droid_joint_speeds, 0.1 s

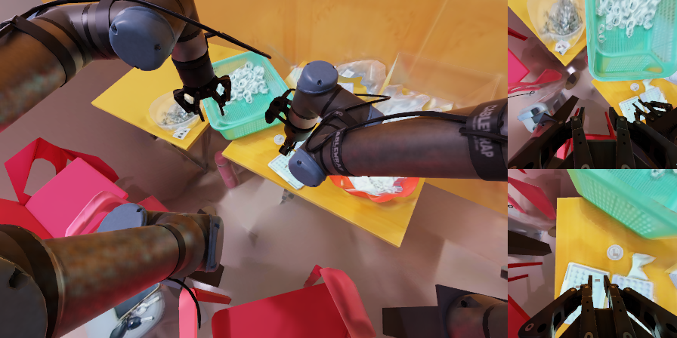R joints -27 -114 -111 -33 92 -7, 382 101 37, 8 23 -97, 94 -34 0, 26. L joints -82 -68 -122 -82 90 -23, 337 299 220, -1 0 -100, 51 -86 -1, 51. Camera -60 26 657, 48 23 -85, 25 -96 -12

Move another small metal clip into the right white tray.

[-0.01, -0.05, -0.02, 0.07, 0.00, -0.01, 0.71, 0.00, 0.00, 0.00, 0.00, 0.00, 0.00, 0.43]
